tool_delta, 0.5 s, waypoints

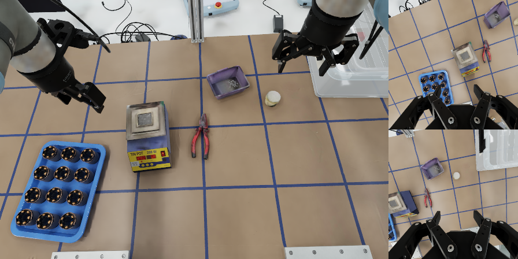R 224 427 337, 1 100 0, 99 -1 -15, 87. L -297 456 278, -1 100 2, 96 2 -29, 87. Camera 793, -5 91 41, 100 6 0

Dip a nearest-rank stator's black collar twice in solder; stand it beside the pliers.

L396457575487509578500
